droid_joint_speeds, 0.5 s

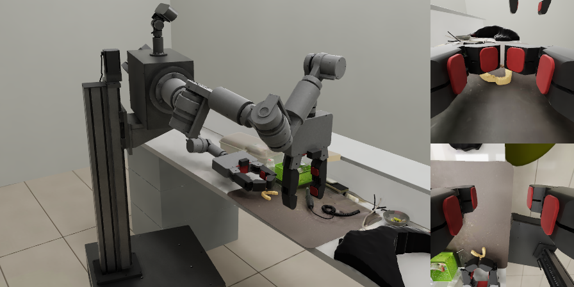R joints -25 24 64 -100 85 130 102, 418 -539 149, 1 0 -100, -97 -23 -1, 106. L joints 53 84 9 -69 -53 -22 11, 451 -231 49, 25 -96 -9, -97 -24 -5, 2. Torso joints 513. Base. Camera -342 -1734 848, 33 88 -34, 94 -35 0

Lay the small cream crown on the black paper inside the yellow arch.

[0.00, 0.00, 0.00, 0.00, 0.00, 0.00, 0.00, 0.00, 0.00, 0.00, 0.01, 0.02, 0.00, -0.01, -0.01, 1.00, 0.000, 0.000, 0.000, 0.000]
